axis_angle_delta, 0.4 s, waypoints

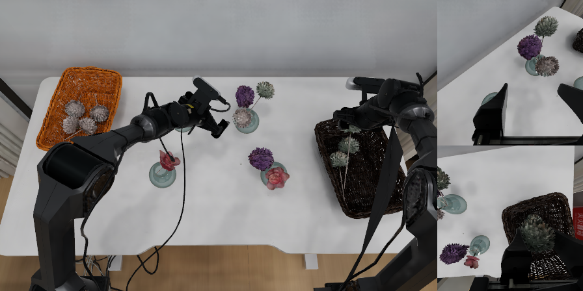R 421 -347 174, 23 2 -97, -7 -100 -3, 52. L 469 23 135, 50 -45 -74, -67 -74 0, 99. Camera 3 5 907, 43 0 -90, 2 -100 1

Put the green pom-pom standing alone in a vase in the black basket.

right position: -3.6 -4.8 -5.5; rotation: -0.56 0.80 0.24 13.1; gripper: 2.8
left position: 0.1 -1.4 0.6; rotation: -0.72 0.39 -0.57 13.9; gripper: 10.0
